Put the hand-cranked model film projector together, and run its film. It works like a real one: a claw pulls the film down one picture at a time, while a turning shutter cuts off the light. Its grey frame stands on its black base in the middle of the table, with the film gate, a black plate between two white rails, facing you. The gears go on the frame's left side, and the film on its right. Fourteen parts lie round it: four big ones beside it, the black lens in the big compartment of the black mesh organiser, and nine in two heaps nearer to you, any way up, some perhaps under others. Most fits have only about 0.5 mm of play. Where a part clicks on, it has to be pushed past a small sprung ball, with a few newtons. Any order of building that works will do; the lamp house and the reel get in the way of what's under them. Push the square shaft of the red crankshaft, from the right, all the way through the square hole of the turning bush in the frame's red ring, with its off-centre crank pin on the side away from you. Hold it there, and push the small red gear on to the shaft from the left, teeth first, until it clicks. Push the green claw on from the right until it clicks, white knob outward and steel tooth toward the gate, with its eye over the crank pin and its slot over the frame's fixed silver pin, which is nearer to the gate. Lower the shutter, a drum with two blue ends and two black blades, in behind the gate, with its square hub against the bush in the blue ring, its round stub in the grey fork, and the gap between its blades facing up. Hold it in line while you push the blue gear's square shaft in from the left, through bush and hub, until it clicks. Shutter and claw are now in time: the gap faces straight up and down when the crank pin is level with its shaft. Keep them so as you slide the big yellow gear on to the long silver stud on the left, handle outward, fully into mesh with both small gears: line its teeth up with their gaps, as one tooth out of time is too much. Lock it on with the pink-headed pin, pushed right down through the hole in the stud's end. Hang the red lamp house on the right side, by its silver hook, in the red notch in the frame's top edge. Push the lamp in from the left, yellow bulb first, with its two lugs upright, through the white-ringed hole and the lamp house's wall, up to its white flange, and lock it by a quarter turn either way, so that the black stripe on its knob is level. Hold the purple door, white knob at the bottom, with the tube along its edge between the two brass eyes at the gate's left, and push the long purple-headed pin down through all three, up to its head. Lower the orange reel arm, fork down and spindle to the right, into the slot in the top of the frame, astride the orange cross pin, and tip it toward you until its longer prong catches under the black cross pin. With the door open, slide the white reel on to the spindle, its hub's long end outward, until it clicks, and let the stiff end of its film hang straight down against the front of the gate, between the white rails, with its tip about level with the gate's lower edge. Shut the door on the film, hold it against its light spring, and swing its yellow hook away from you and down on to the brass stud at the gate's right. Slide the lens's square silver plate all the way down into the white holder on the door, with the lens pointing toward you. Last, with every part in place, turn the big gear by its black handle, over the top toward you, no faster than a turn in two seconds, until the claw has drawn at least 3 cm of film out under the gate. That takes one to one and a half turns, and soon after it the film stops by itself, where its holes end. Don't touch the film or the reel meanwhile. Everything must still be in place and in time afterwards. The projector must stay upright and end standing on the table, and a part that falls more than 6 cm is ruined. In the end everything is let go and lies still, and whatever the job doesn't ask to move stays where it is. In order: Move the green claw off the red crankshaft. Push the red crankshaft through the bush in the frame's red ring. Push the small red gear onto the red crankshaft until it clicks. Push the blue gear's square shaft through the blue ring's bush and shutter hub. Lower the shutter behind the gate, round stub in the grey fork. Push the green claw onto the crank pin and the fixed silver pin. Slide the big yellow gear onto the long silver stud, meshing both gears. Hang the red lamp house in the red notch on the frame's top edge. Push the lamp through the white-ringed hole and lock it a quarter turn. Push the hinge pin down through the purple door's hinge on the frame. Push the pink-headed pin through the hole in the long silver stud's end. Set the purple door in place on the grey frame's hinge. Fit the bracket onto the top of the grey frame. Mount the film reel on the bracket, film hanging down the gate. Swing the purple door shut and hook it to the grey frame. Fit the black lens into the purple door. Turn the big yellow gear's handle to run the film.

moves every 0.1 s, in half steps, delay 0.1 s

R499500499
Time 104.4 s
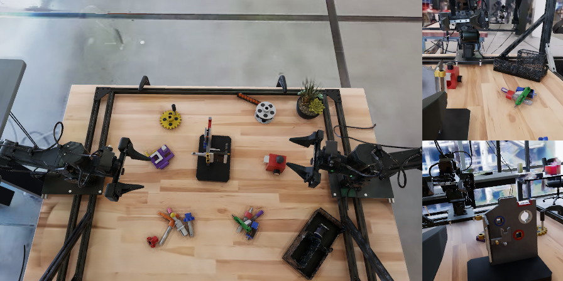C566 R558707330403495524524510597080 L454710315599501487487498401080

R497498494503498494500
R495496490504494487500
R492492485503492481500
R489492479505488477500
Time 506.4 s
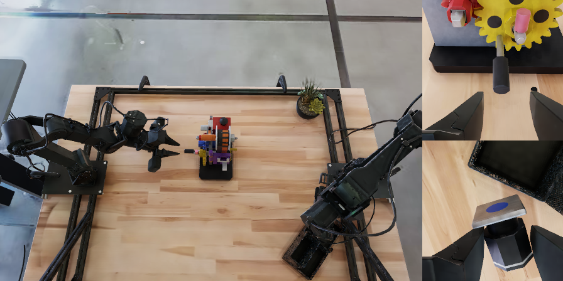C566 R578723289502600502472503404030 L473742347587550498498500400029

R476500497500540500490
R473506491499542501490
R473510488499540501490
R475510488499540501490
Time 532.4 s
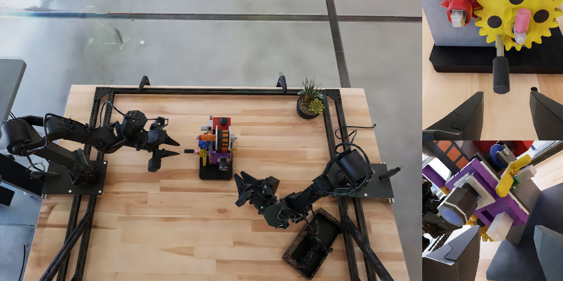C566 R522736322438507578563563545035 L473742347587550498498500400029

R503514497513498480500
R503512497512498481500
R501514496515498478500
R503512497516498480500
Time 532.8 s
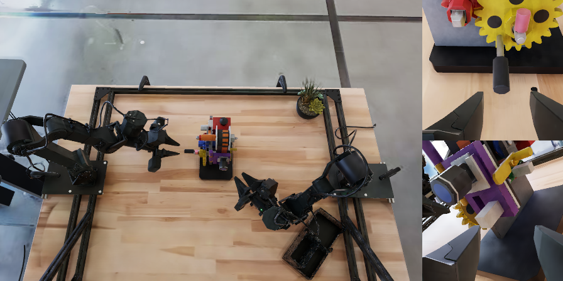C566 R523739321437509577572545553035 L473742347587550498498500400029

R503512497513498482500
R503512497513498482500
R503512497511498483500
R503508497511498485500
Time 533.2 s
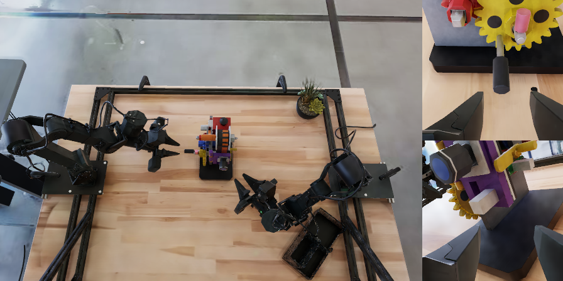C566 R524741321437509577575533557035 L473742347587550498498500400029

R503508497509498487500
R503508497509498487500
R503510500511498485500
R501510499511498485500
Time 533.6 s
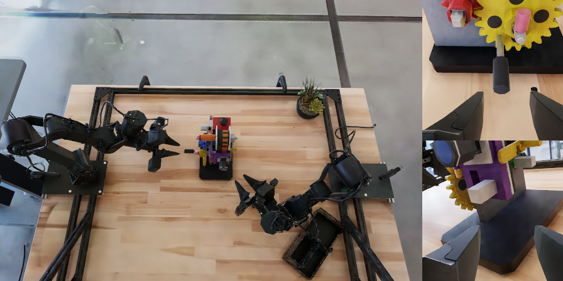C566 R524743320437510577577520560035 L473742347587550498498500400029

R503508497508498488500
R503508497508498488500
R503508500509498487500
R501508499511498485500
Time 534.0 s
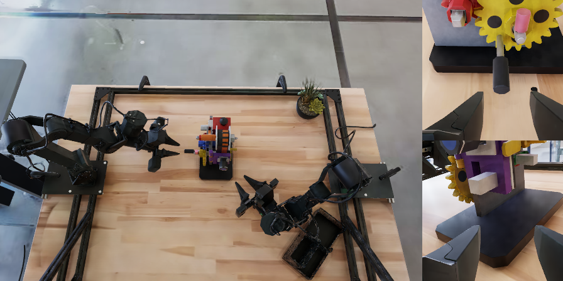C566 R525744320437511577577511562035 L473742347587550498498500400029

R503510497511498485500
R503508497508500488500
R503504500504500493500
hold
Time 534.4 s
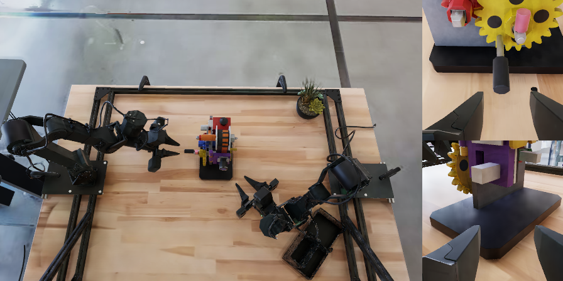C566 R525746320437512577577500563035 L473742347587550498498500400029

hold
hold
hold
L514508499
L528514502
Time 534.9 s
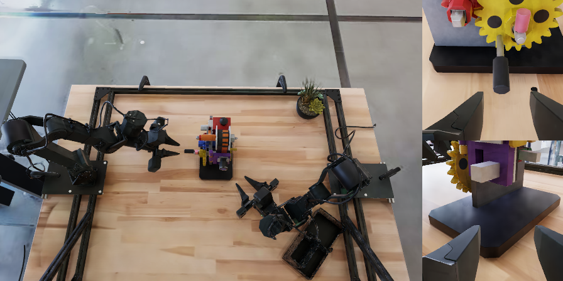C566 R525746320437512577577499563035 L473743347586550498498500400029

L521512501
L518510501
L520510499
L521510501
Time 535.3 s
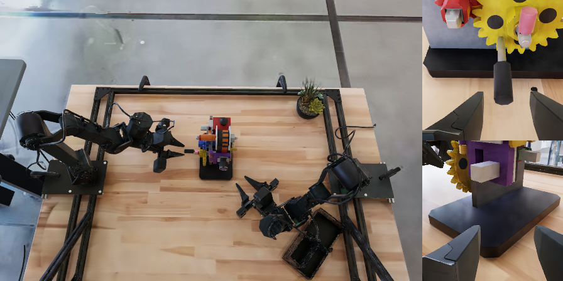C566 R525746320437512577577499563035 L477745347587550498498500400029

L518508501500500497500
L510506501
L510504501
L508506500
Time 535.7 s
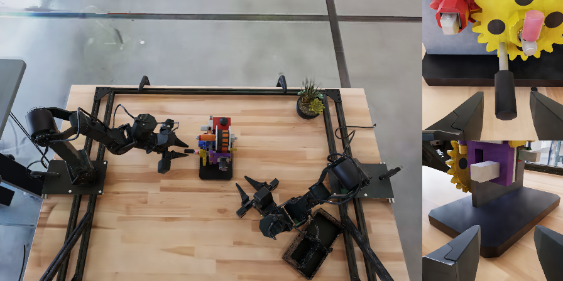C566 R525746320437512577577499563035 L480747347587549498498500400029

L510504501
L509506502
L510504501
L507504501
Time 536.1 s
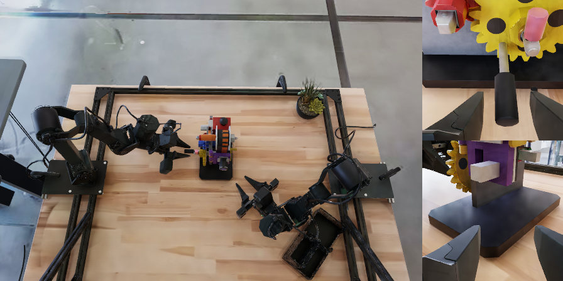C566 R525746320437512577577499563035 L482748347587549498498500400029

L504502501
L501500501
hold
hold
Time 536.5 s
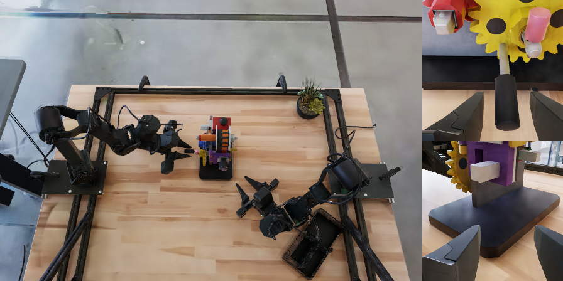C566 R525746320437512577577499563035 L483748347587549498498500400029

hold
L501500499500500500471
L500500500500500500471
L500500500500500500482
L500500500500498500487
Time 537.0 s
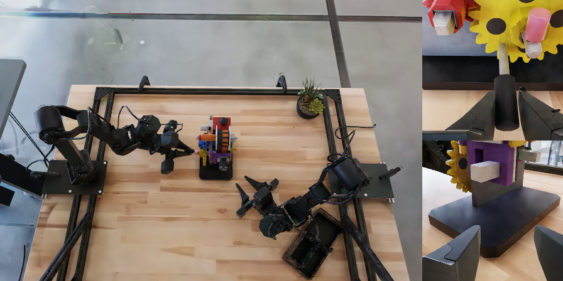C566 R525746320437512577577499563035 L483748347587549498498500400014

L500500500500500500487
L500500500500500500487
hold
hold
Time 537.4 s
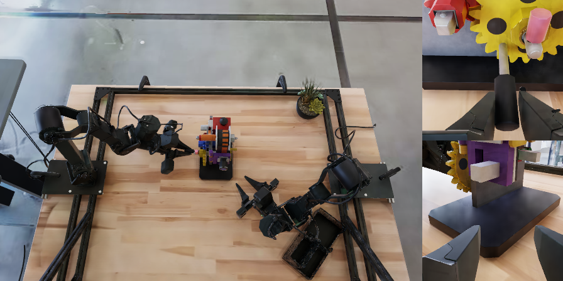C566 R525746320437512577577499563035 L483748347587549498498500400014

L500498503
L499496504
L500486511
L501482514
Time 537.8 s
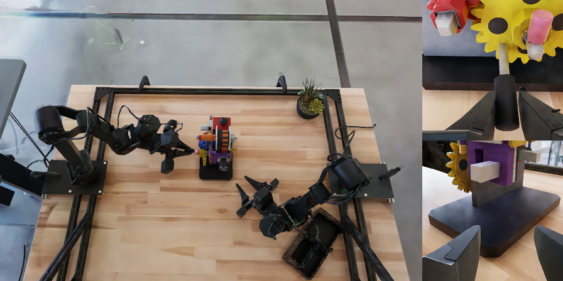C566 R525746320437512577577499563035 L483748348587549498498500400014

L499478510
L499478507
L500476503
L500474500
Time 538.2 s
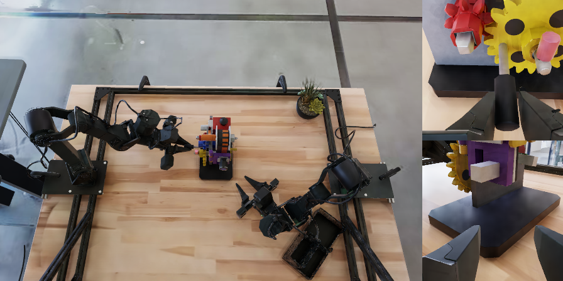C566 R525746320437512577577499563035 L483744350587549499499500400014

L500474494
L500476492
L499480486
L498480485
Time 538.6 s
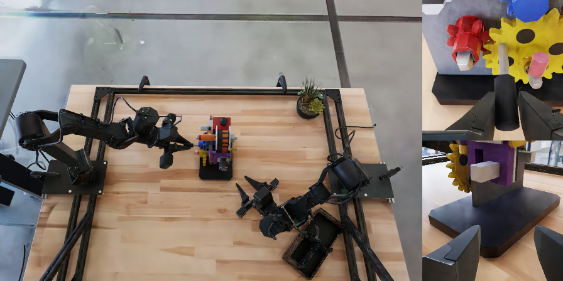C566 R525746320437512577577499563035 L483739349587550499499500400014

L501482479
L500486476
L500492476
L499496475
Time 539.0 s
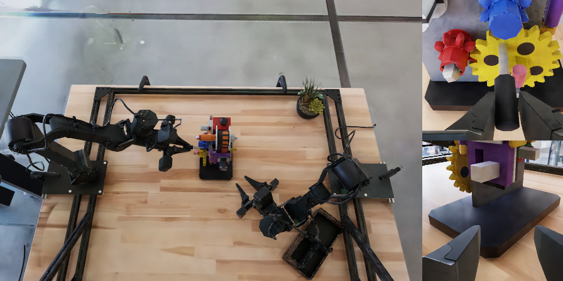C566 R525746320437512577577499563035 L483736345587549499499501400014

L499502475
L500506473
L500508476497500500490
L499514477
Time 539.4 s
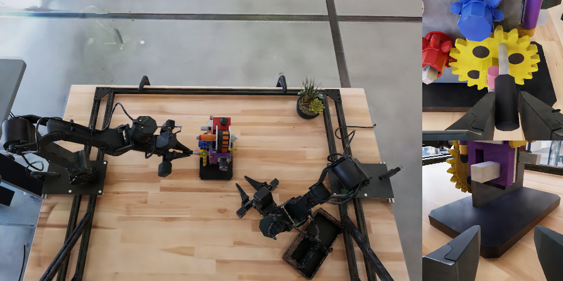C566 R525746320437512577577499563035 L483736341587549499498501400014

L499518483
L501520484
L500524489
L500524492
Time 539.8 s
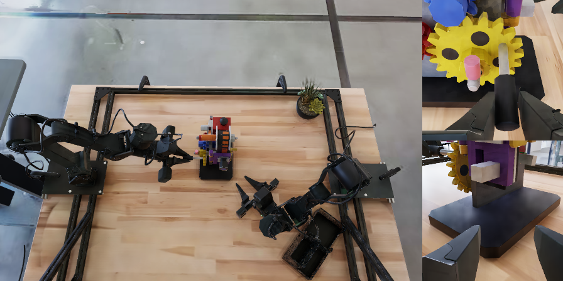C566 R525746320437512577577499563035 L483739337587549498498500400014

L500526497
L500526500
L500526506
L502524510
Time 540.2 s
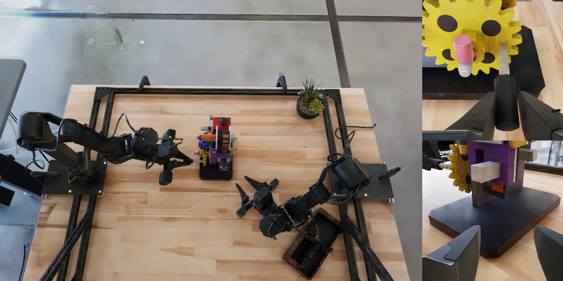C566 R525746320437512577577499563035 L483745336587549498498500400014

L501522514
L501520517
L501516520
L499512521
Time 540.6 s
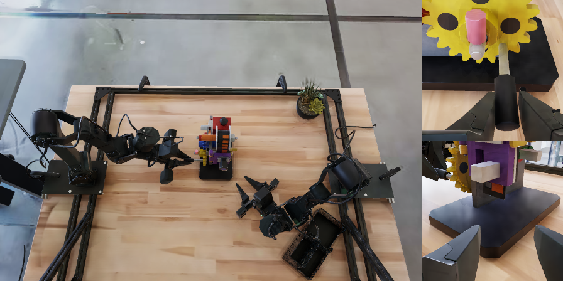C566 R525746320437512577577499563035 L483749339587549499499500400014

L500508524
L501504525
L501498525
L500496524501500501490
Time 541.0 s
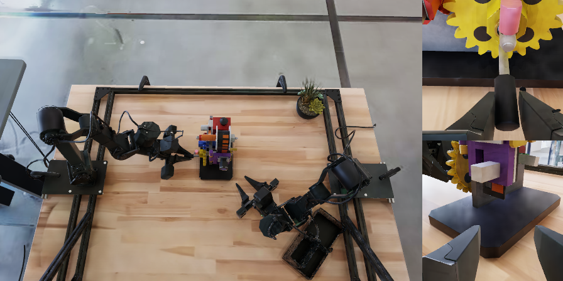C566 R525746320437512577577499563035 L483749344587549498499499400014

L498492523
L499488521
L499484518
L501480517
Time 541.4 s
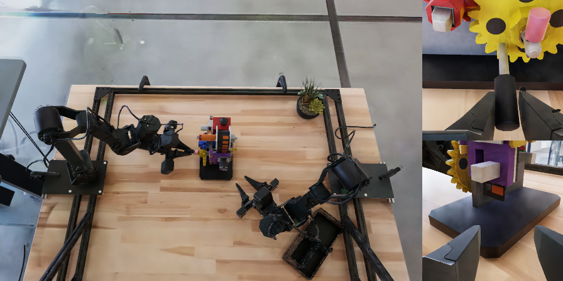C566 R525746320437512577577499563035 L483748347587550498498499400014

L502476513
L502474510
L499474504
L499474499
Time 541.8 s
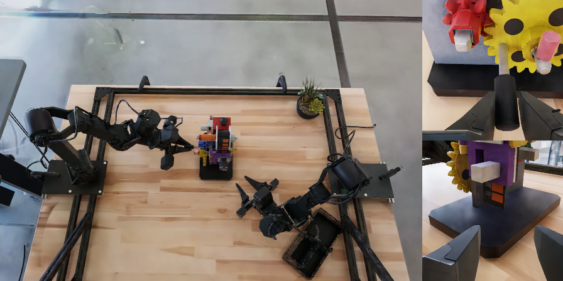C566 R525746320437512577577499563035 L483744350587550498499499400014

L500474494
L500476492
L501478487
L499482483
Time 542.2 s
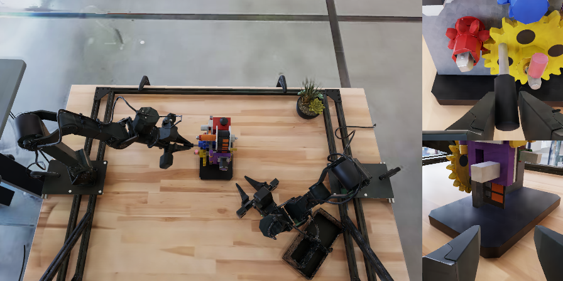C566 R525746320437512577577499563035 L483739349587550499499500400014

L499484480
L499488477
L498494476
L499498475
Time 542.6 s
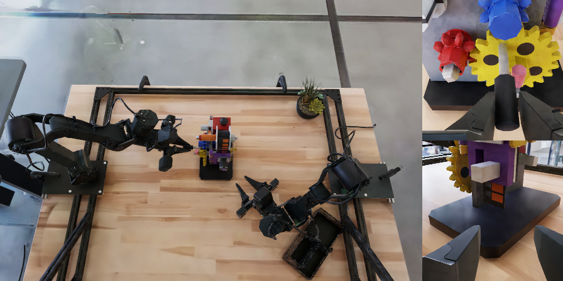C566 R525746320437512577577499563035 L483736345587550499499500400014

L499502475
L499504477
L499504483
L499508486
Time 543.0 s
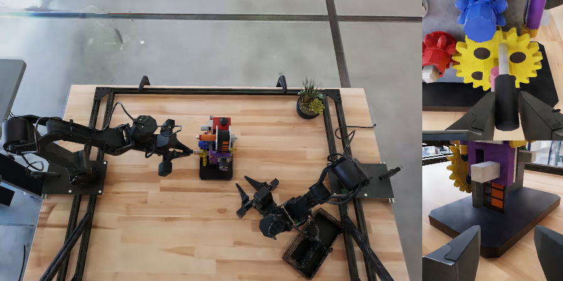C566 R525746320437512577577499563035 L483736341587550500499501400014

L498510487499502499490
L499510486
L501508490
L501504493
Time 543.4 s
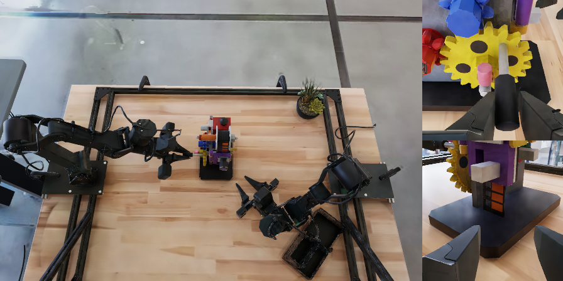C566 R525746320437512577577499563035 L483737339587549498498500400014

L500504497
L498508496
L500510494
L500506494
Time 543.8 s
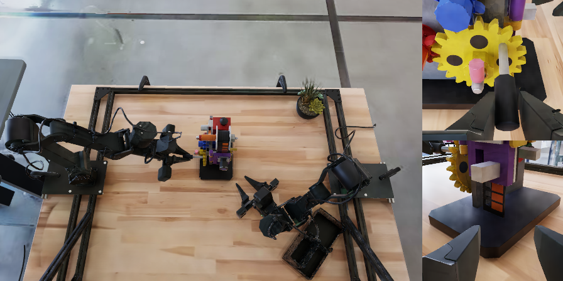C566 R525746320437512577577499563035 L482738338587549498498500400014

L499504499
hold
hold
hold
